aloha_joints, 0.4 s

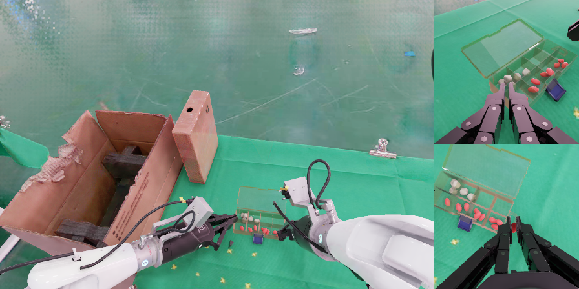R joints 82 -76 -84 73 -139 -55 132, 536 -11 55, 45 22 -86, 43 -90 -1, 8. L joints -46 64 20 -34 64 45 21, 533 141 40, 64 -57 -52, -66 -75 0, 4. Camera 227 28 725, 62 24 -75, 22 -97 -12
[-0.807, 1.123, 0.344, -0.600, 1.116, 0.792, 0.368, 0.04, 1.423, -1.334, -1.470, 1.276, -2.434, -0.959, 2.303, 0.08]

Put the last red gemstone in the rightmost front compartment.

[-0.805, 1.122, 0.354, -0.604, 1.125, 0.785, 0.358, 0.03, 1.389, -1.386, -1.495, 1.227, -2.484, -0.894, 2.279, 0.00]
